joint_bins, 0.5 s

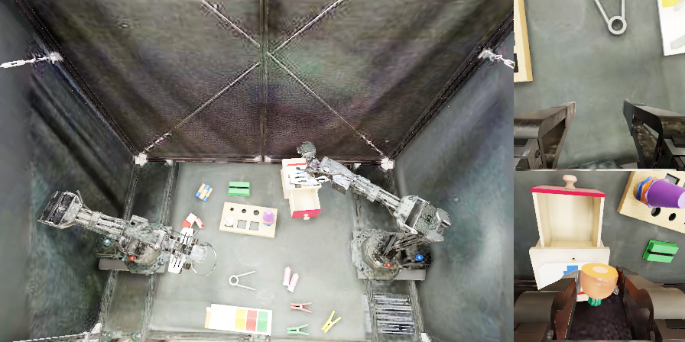R joints -35 -5 10 0 70 45, 216 -150 230, 13 20 -97, -20 97 17, 37. L joints -12 -36 51 1 54 -2, -50 240 150, -6 -33 -94, -98 21 -1, 53. Camera -231 -4 1239, 44 2 -90, 3 -100 -1

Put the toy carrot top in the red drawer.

122 155 140 128 126 130 0 128 128 128 128 128 128 255
